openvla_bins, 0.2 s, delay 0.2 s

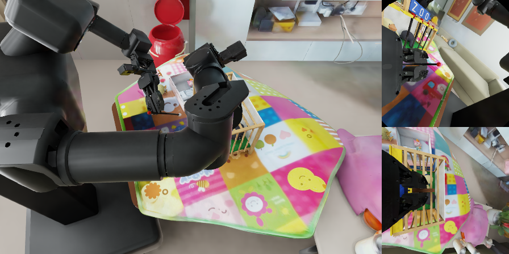R 141 -113 877, 47 36 81, 31 79 -53, 12. L -141 -69 976, 31 94 -17, -72 35 60, 8. Camera 915, 0 -56 -83

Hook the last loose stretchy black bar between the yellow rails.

128 128 128 128 128 128 0 135 121 124 94 106 96 0
